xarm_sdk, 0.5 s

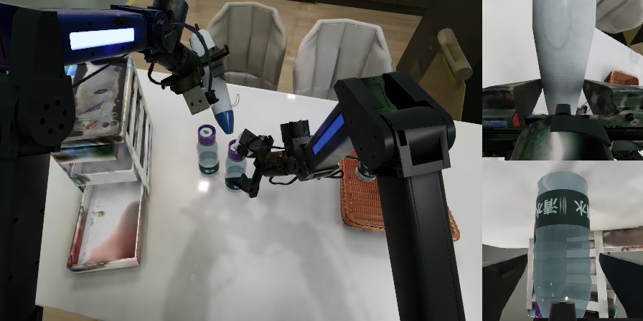R 429 -2 86, 26 81 -53, -95 30 0, 77. L 556 58 250, 44 -47 -76, 0 -85 52, 54. Camera -2 -8 693, 60 -1 -80, 2 -100 3
right.set_servo_cartesian([428.6, -2.5, 86.0, 179.7, 58.2, -107.9])
right.set_gripper_position(785)
left.set_servo_cartesian([556.2, 57.6, 249.7, 145.6, -22.2, 14.2])
left.set_gripper_position(549)

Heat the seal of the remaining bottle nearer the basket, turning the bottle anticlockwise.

right.set_servo_cartesian([435.6, -11.9, 88.7, 179.7, 58.3, -161.3])
right.set_gripper_position(793)
left.set_servo_cartesian([556.2, 57.5, 249.7, 145.6, -22.2, 14.2])
left.set_gripper_position(140)
